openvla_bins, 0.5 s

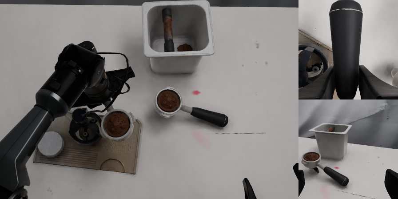R 243 154 691, -26 -84 48, 96 -25 8, 100. L -105 -7 824, 4 24 97, 88 -46 8, 28. Camera 899, 0 -35 -94

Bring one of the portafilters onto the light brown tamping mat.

128 128 128 128 128 128 255 146 150 118 130 146 198 0
